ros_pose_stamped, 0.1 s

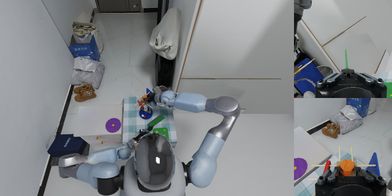R 594 18 277, 50 50 -71, 70 -71 -1, 32. L 387 -34 179, 66 -75 -8, -65 -51 -57, 3. Camera -81 20 1327, 54 -1 -84, -5 -100 -2
right_pose: {position: {x: 0.5937, y: 0.0179, z: 0.2770}, orientation: {x: -0.856, y: -0.349, z: -0.352, w: 0.149}}
right_gripper: {position: 0.0319}
left_pose: {position: {x: 0.3869, y: -0.0343, z: 0.1786}, orientation: {x: 0.550, y: -0.488, z: 0.673, w: 0.080}}
left_gripper: {position: 0.0029}

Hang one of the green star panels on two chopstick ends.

right_pose: {position: {x: 0.5938, y: 0.0179, z: 0.2772}, orientation: {x: -0.856, y: -0.349, z: -0.351, w: 0.150}}
right_gripper: {position: 0.0000}
left_pose: {position: {x: 0.4052, y: -0.0475, z: 0.2026}, orientation: {x: 0.602, y: -0.453, z: 0.648, w: 0.111}}
left_gripper: {position: 0.0000}
